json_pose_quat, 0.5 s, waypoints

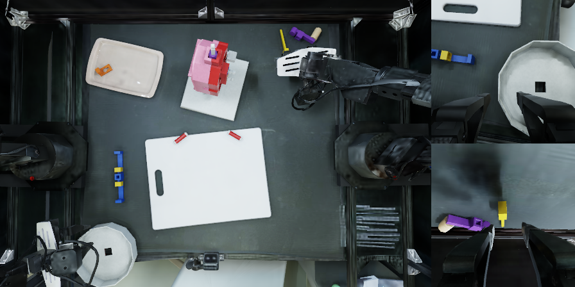R 294 -234 52, 48 9 -87, -17 99 1, 33. L -216 333 83, 6 -40 -92, -99 -17 1, 36. Camera 15 -8 701, 3 -1 -100, 0 -100 1
{"right": {"position": [0.294, -0.234, 0.052], "rotation": [0.253, -0.081, 0.964, 0.026], "gripper": 0.033}, "left": {"position": [-0.216, 0.333, 0.083], "rotation": [0.134, 0.750, -0.630, 0.154], "gripper": 0.036}}

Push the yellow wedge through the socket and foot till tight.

{"right": {"position": [0.314, -0.235, 0.012], "rotation": [0.256, -0.086, 0.962, 0.022], "gripper": 0.031}, "left": {"rotation": [0.135, 0.749, -0.630, 0.155], "gripper": 0.037}}
